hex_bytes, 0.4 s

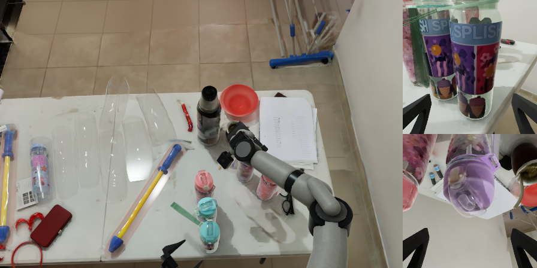R 160 1089 559, 38 87 30, -62 0 78, 85. L -47 1260 238, 75 7 66, 66 1 -75, 87. Camera 1354, -1 88 48, 100 1 0

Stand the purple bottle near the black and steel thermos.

83D80283079E7F17730B080080080080080080005D
